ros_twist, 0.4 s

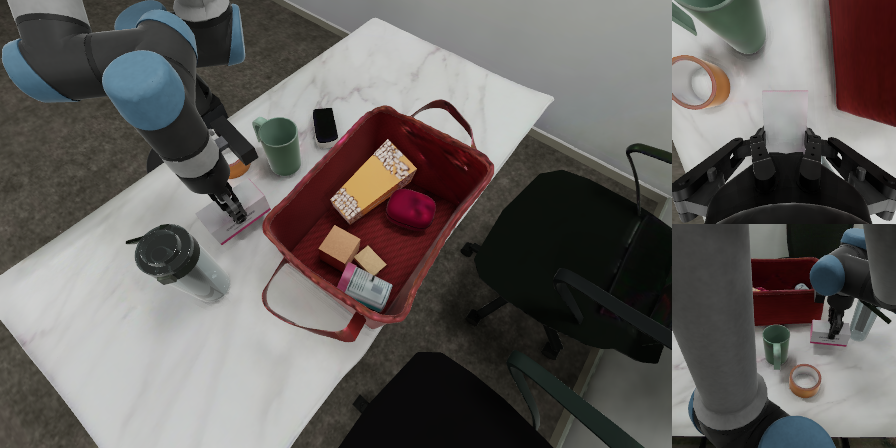R 413 -142 88, 0 3 -100, 99 -11 0, 51. Camera 770 -222 603, -31 33 -89, 74 67 -1

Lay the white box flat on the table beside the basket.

twist: {linear: {x: -0.008, y: 0.002, z: -0.006}, angular: {x: -0.01, y: -0.01, z: -0.02}}
gripper: {position: 0.051}
